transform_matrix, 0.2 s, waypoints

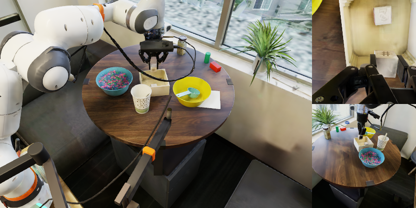R 702 33 108, 0 0 -100, -75 66 0, 30. Camera 104 -579 755, 49 48 -73, 71 -70 1
matrix: -0.656 -0.755 0.003 0.702 -0.755 0.656 0.002 0.033 -0.004 -0.001 -1.000 0.108; gripper: 0.030

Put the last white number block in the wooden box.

matrix: -0.654 -0.756 0.004 0.701 -0.756 0.654 0.004 0.034 -0.006 -0.001 -1.000 0.102; gripper: 0.000
